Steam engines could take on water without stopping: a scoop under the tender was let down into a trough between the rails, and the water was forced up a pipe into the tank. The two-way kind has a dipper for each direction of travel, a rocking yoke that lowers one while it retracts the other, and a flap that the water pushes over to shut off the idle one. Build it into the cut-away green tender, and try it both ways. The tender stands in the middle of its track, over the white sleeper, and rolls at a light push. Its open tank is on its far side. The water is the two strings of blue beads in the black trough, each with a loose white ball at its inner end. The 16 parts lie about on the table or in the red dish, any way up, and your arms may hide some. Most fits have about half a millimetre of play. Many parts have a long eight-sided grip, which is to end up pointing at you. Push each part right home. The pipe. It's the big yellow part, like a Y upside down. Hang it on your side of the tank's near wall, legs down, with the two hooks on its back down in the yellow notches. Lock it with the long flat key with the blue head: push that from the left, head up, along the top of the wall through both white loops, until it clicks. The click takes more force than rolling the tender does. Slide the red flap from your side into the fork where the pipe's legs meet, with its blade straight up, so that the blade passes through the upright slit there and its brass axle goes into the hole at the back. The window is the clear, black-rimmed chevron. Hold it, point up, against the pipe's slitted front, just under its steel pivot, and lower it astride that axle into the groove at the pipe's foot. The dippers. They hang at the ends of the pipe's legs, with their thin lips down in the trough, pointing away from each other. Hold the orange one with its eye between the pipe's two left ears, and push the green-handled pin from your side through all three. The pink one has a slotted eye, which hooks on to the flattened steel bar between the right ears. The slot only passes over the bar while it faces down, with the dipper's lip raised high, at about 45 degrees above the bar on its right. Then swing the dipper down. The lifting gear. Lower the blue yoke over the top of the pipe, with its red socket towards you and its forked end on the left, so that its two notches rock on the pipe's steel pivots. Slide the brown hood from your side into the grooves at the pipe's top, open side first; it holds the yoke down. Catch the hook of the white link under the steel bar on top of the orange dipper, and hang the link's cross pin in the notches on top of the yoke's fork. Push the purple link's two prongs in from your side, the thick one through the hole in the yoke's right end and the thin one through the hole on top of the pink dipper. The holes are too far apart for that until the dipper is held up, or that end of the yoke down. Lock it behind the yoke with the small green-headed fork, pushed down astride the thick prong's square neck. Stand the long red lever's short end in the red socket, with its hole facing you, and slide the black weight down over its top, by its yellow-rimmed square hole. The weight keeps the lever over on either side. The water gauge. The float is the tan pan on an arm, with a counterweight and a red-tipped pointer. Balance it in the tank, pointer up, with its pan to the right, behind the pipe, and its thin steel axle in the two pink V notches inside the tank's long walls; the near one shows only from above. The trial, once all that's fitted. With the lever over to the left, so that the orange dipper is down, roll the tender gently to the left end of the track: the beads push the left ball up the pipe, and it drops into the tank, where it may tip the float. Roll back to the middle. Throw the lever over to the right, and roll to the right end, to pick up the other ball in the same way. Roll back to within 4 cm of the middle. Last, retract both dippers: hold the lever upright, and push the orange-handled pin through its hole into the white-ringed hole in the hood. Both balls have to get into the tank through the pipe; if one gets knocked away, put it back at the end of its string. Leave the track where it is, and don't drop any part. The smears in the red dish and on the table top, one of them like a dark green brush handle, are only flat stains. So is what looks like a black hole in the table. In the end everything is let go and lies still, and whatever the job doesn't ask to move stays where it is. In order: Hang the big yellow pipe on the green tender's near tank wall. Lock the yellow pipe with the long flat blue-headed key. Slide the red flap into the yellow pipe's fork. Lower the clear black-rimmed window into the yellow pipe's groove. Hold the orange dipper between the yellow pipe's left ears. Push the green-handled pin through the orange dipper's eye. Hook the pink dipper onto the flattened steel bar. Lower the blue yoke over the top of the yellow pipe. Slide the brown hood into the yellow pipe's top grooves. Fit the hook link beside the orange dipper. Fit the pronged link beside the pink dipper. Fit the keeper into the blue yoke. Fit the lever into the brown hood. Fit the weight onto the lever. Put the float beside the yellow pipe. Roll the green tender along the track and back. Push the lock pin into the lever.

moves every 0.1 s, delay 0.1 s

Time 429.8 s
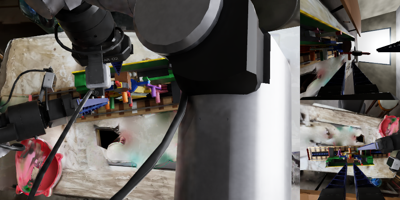C572 R452652312500597476400498492020e502561286 L442673303586537535539408503021e341605249

hold
hold
hold
hold
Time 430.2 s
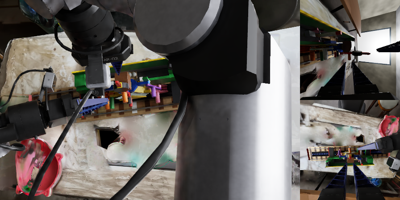C572 R452652312500597476400498492020e502561286 L442673303586537535539408503021e341605249

hold
hold
hold
hold
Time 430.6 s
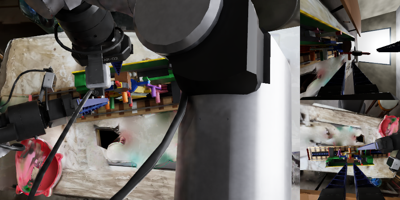C572 R452652312500597476400498492020e502561286 L442673303586537535539408503021e341605249

done
